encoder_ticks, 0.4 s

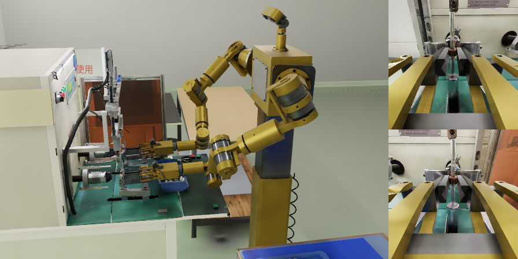R joints -41 97 -16 -49 -30 84 120, 644 -137 112, 100 2 -5, 2 -100 1, 15. L joints 32 93 51 -53 2 88 -144, 635 132 113, 100 3 -6, 3 -100 0, 15. Camera 513 1776 917, -10 -93 -34, -99 10 0
1576,3148,1871,1486,1711,3000,3412,15,2412,3110,2623,1444,2068,3047,406,15

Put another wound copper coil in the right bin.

1609,3125,1870,1409,1736,3034,3380,9,2380,3092,2598,1372,2074,3081,431,9
